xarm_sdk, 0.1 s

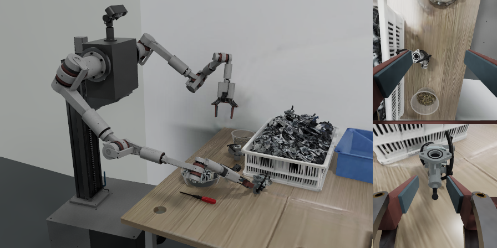R 829 -213 65, 53 64 -56, 77 -64 0, 46. L 632 132 243, -1 -20 -98, -100 3 1, 77. Base. Head 0 54. Camera 1037 -1708 892, -30 89 -34, 95 32 0
right.set_servo_cartesian([829.4, -213.2, 65.3, -179.6, -55.7, 50.0])
right.set_gripper_position(495)
left.set_servo_cartesian([631.8, 132.2, 243.2, 179.6, -11.6, -91.5])
left.set_gripper_position(834)
base.move(0.0, 0.0, 0.0)
head.move(0.0, 54.4)

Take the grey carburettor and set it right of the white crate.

right.set_servo_cartesian([812.8, -232.1, 83.7, -179.5, -55.5, 50.0])
left.set_servo_cartesian([631.7, 132.3, 243.1, 179.6, -11.5, -91.5])
left.set_gripper_position(850)
